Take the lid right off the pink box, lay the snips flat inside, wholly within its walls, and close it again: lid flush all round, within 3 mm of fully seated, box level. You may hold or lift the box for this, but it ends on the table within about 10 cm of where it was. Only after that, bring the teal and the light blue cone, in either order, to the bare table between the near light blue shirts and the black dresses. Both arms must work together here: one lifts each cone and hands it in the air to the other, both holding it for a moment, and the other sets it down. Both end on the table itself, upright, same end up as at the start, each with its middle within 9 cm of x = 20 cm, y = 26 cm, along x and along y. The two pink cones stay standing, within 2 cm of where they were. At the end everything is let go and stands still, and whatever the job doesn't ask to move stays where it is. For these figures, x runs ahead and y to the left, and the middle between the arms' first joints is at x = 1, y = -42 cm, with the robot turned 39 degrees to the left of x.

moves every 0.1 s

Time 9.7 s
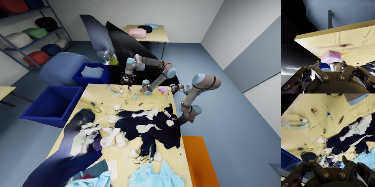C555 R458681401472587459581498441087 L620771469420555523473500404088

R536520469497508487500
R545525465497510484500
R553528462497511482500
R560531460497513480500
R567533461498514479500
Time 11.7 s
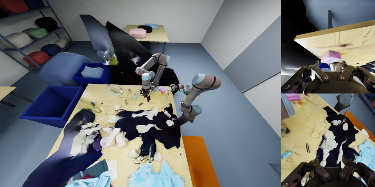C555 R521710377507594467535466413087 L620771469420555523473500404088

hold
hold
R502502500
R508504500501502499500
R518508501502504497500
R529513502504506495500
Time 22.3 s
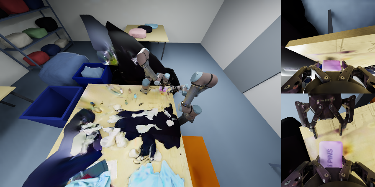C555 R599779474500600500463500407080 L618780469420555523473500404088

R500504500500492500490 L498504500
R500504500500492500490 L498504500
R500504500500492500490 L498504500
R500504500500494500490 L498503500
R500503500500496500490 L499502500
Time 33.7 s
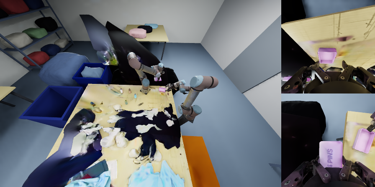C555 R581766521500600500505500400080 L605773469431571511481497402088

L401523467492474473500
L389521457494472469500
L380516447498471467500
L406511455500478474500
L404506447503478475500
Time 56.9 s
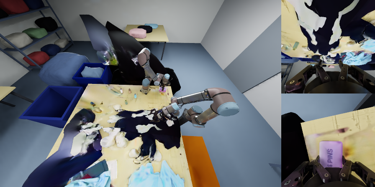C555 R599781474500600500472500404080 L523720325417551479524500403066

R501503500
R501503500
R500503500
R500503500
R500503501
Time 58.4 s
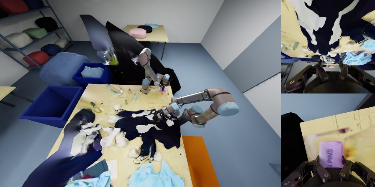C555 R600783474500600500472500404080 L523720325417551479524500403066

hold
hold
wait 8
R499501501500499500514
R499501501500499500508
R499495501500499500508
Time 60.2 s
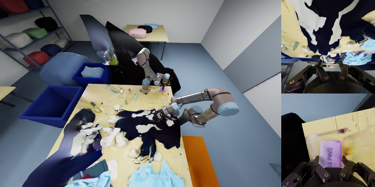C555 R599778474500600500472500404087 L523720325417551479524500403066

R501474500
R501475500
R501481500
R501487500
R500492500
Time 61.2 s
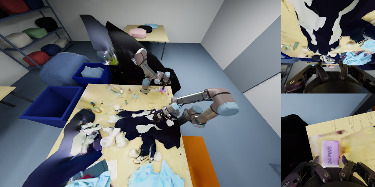C555 R599771474500600500472500404087 L523720325417551479524500403066

hold
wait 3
R500501498
R499500491
R498499481
R496498467
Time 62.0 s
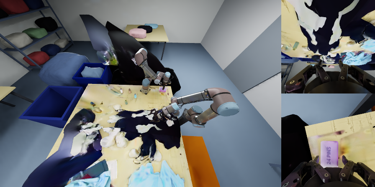C555 R599771472500600500472500404087 L523720325417551479524500403066

R493496453
R488495441
R482493429
R475492421
R466492414
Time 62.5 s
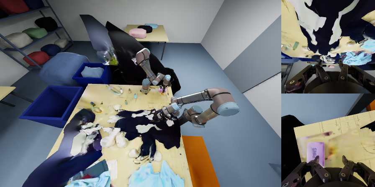C555 R596770454500600500472500404087 L523720325417551479524500403066

R456491410
R446491409
R436490411
R426490416
R418490422
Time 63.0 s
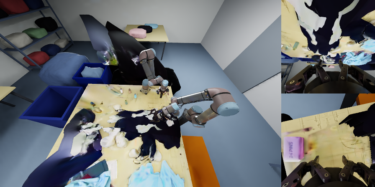C555 R579767427500600500472500404087 L523720325417551479524500403066

R411490431
R407490440
R405490450
R405491461
R408491471
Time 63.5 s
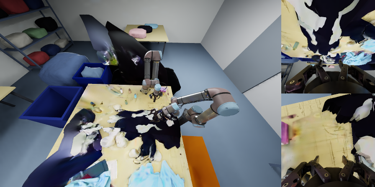C555 R552765410500600500472500404087 L523720325417551479524500403066

R413491479
R420492487
R429493493
R439494497
R451495500
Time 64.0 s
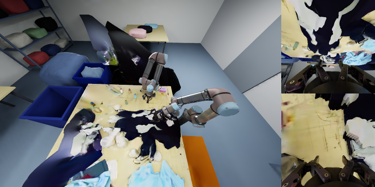C555 R529763406500600500472500404087 L523720325417551479524500403066

R465496501
R478497501
R487497501
R493498500
R497498500
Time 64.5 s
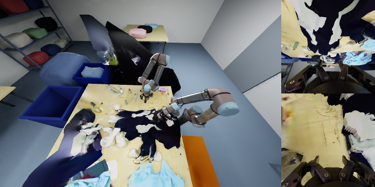C555 R522762406500600500472500404087 L523720325417551479524500403066

R498498500
hold
hold
hold
R497499500
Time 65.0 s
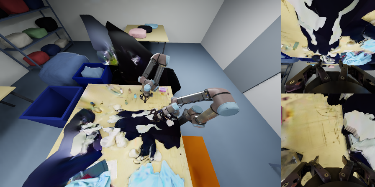C555 R522762406500600500472500404087 L523720325417551479524500403066

R489499501
R477499503
R463498507
R449497512
R437496519
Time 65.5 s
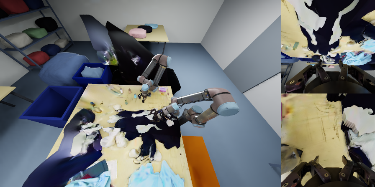C555 R514761407500600500472500404087 L523720325417551479524500403066

R429495527
R424494535
R424494543
R426494550
R432494555
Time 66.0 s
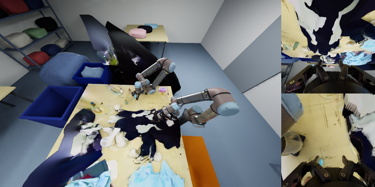C555 R492759418500600500472500404087 L523720325417551479524500403066

R439495558
R448495557
R458496553
R468497545
R478498534
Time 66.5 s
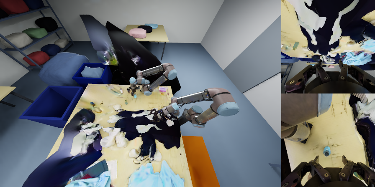C555 R477758434500600500472500404087 L523720325417551479524500403066

R487499523
R493500513
R496500507
R498500503
R499501502
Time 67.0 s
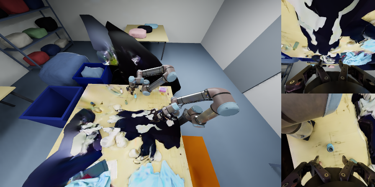C555 R474758438500600500472500404087 L523720325417551479524500403066

hold
hold
hold
hold
hold
R506503498500500500472
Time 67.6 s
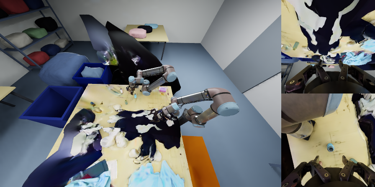C555 R474758439500600500472500404087 L523720325417551479524500403066

R511506496500500500472
R515509494500500500472
R518510492
R516509493500500500487
R513512494
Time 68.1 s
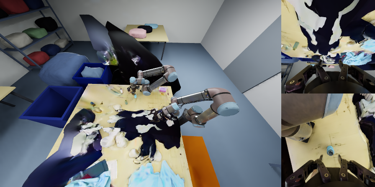C555 R478760437500600500472500404059 L523720325417551479524500403066

R511515496
R508515497
R506517498
R503518498
R502514499
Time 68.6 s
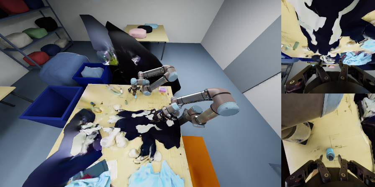C555 R480765436500600500472500404059 L523720325417551479524500403066

R501514499
R501514499
R501511500
R501511500
R501510500
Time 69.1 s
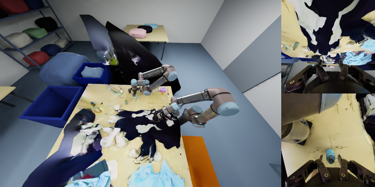C555 R480769436500600500472500404059 L523720325417551479524500403066

R500507500
R500505500
R500503500500500500460
R500501500500500500460
R500500500500500500460
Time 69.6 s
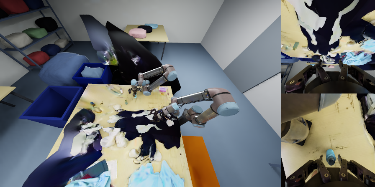C555 R480770436500600500472500404052 L523720325417551479524500403066

hold
R500500500500500500460
R500500500500500500466
R500494500500500500466
R500488500500500500466
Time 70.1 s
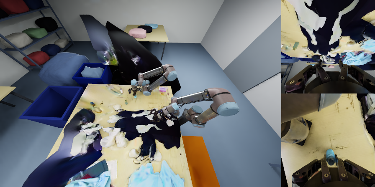C555 R480770436500600500472500404034 L523720325417551479524500403066

R500485500
R499480499
R499478499
R499479499
R500483500
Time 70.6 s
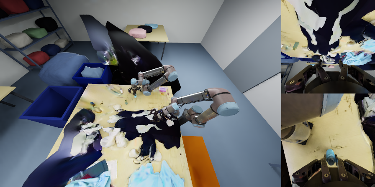C555 R480765436500600500472500404034 L523720325417551479524500403066

R500489500
R500493500
R499496500
R499497500
R499498500
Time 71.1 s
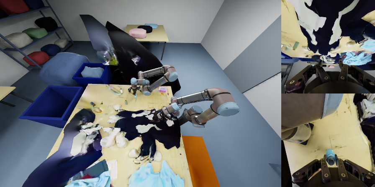C555 R480763436500600500472500404034 L523720325417551479524500403066

hold
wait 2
R499497498
R496488492500498500490
R491475483500496500490
R485460470500493500490
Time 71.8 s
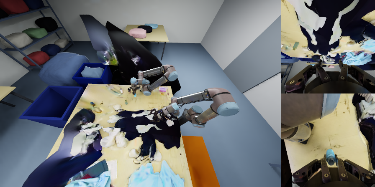C555 R479760434500600500474500404034 L523720325417551479524500403066

R479445455500490500490
R476432437500488500490
R475423417500486499490
R479419397500484499490
R486438414500487499490
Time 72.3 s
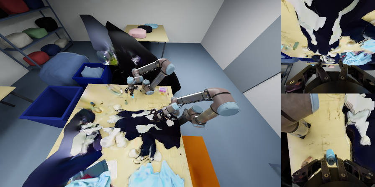C555 R472739415500600500486500401034 L523720325417551479524500403066

R495439398500486500490
R506441383500485500490
R509454404500488500490
R522454387500487500490
R538457374500486500490
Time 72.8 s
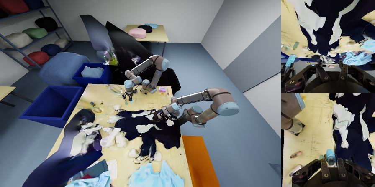C555 R472723385500600500500500400034 L523720325417551479524500403066

R535468397500489500490
R552470386500488500490
R568474382501487500490
R558481407501490500490
R571484404501489500490
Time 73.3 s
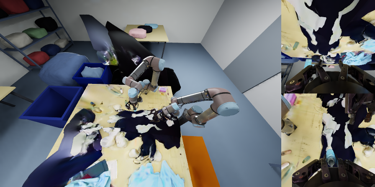C555 R486713351500600500512500401034 L523720325417551479524500403066

R579488409500489500490
R585492413500489500490
R582495424500490500490
R567498442500493499490
R547500463500495499490
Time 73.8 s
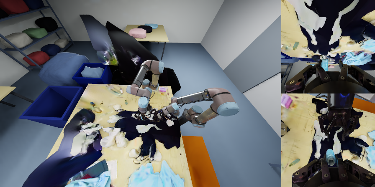C555 R508710327500600500522500403034 L523720325417551479524500403066

R529501479
R516501489
R508501495
R504502497
R502502499
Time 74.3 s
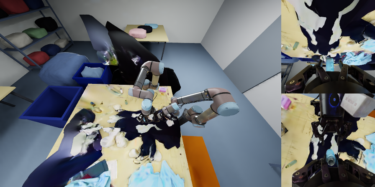C555 R514710323500600500524500403034 L523720325417551479524500403066

hold
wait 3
L495500499
L491500498
L489500497
L487500497
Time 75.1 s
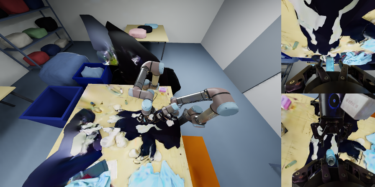C555 R514711323501600500524500403034 L522720325417551479524500403066

L486500497
L486500497
L488501497
L489501498
L490501498
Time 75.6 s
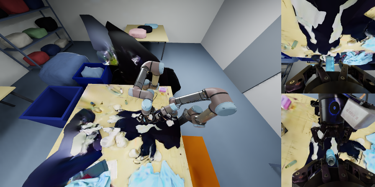C555 R514710323500600500524500403034 L518720324417551479524500403066

L490501498
L491501498
L491501498
L492501498
L494500499
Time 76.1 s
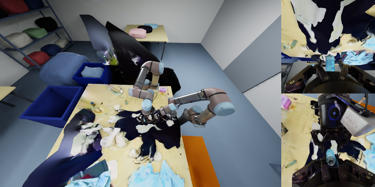C555 R514710323500600500524500403034 L516720324417551479524500403066

L495500499
L495500499
L495501499
L495501499
L495501499
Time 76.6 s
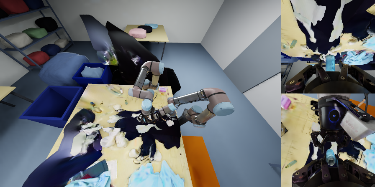C555 R514710323500600500524500403034 L514720323417551479524500403066

L495501499
L495501499
L496501499
L496501499
L496501499
